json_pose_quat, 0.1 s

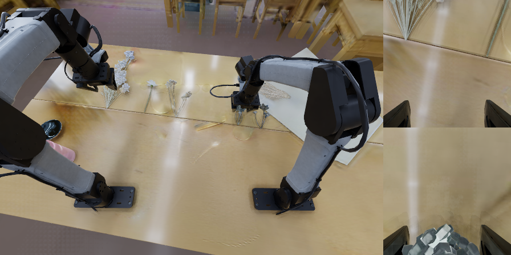R 365 -209 33, 5 -1 -100, -3 -100 1, 61. L 351 321 188, 16 2 -99, 10 -100 0, 65. Camera -32 2 617, 46 1 -89, 1 -100 -1
{"right": {"position": [0.365, -0.209, 0.033], "rotation": [0.004, 1.000, -0.016, 0.025], "gripper": 0.061}, "left": {"position": [0.351, 0.321, 0.188], "rotation": [0.006, -0.995, -0.049, -0.082], "gripper": 0.065}}

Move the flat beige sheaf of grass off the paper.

{"right": {"position": [0.366, -0.209, 0.067], "rotation": [0.004, 1.000, -0.020, 0.024]}, "left": {"position": [0.350, 0.321, 0.188], "gripper": 0.066}}
